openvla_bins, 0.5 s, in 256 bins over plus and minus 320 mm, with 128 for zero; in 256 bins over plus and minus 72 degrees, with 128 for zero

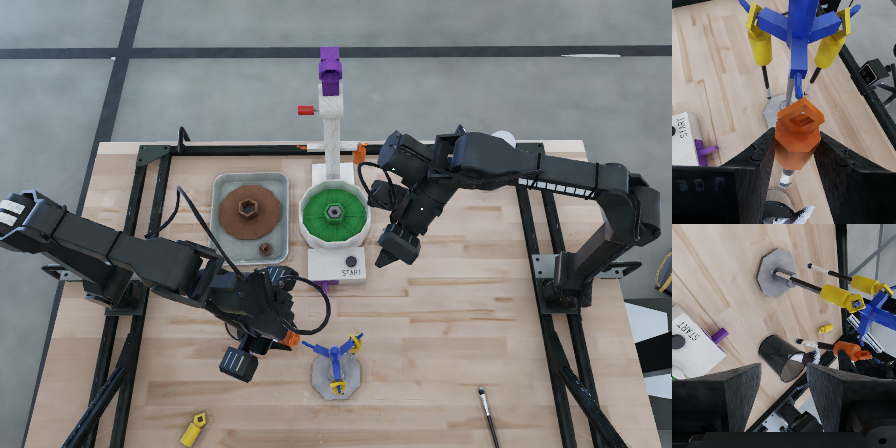R 82 56 824, -49 73 48, -28 39 -88, 37. L -80 192 808, 60 54 60, -38 84 -38, 27. Camera 1020, -1 -42 -91

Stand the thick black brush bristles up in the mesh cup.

130 119 133 108 155 142 122 128 128 128 128 128 128 0
